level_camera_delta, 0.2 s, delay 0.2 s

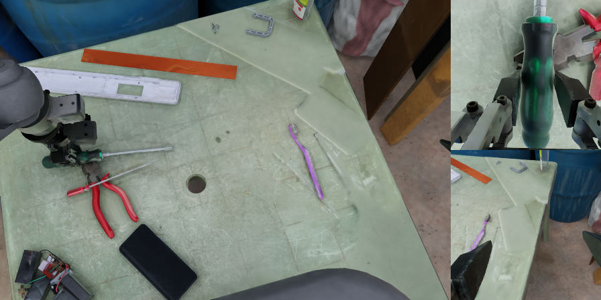R 403 673 296, -47 60 65, 81 -2 59, 88. L -320 884 315, 5 100 1, 14 0 -99, 32. Camera 916, 0 94 35, 100 0 0

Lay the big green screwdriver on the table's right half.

L500492500500500500468
